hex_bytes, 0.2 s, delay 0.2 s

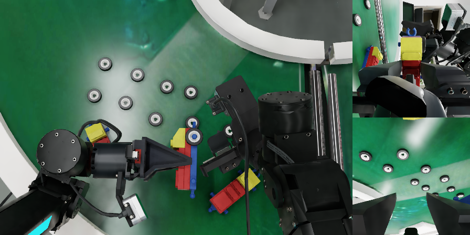R 94 629 139, -24 85 46, -89 0 -46, 44. L 12 615 84, 100 0 -3, 0 -100 -1, 31. Camera 750, 0 97 24, 100 0 0

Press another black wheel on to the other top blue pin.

86D7C28C07B980A7A576A8027FF7F9800800800CDE
